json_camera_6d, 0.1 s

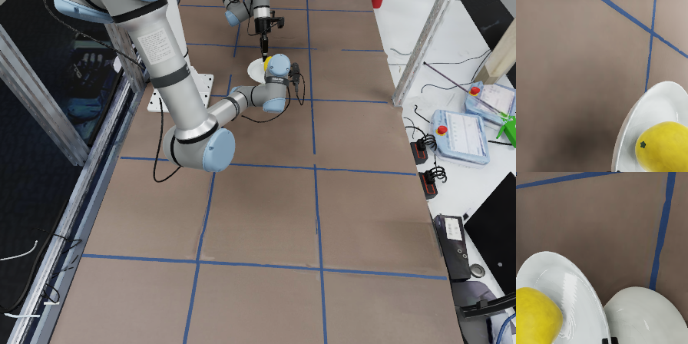R 54 -391 1371, -6 -8 99, 8 99 9, 5. L 33 -533 1469, 7 96 26, 8 25 -96, 4. Camera 986, -1 -57 -82
{"right": {"position": [0.054, -0.391, 1.371], "rotation": [0.995, -0.085, 0.056, 0.080, 0.993, 0.088], "gripper": 0.005}, "left": {"position": [0.033, -0.533, 1.469], "rotation": [0.994, -0.091, 0.057, 0.078, 0.254, -0.964], "gripper": 0.004}}

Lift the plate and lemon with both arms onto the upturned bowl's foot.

{"right": {"position": [0.052, -0.370, 1.357], "rotation": [0.995, -0.086, 0.056, 0.081, 0.993, 0.088], "gripper": 0.000}, "left": {"position": [0.030, -0.511, 1.456], "rotation": [0.994, -0.090, 0.057, 0.078, 0.252, -0.965], "gripper": 0.000}}
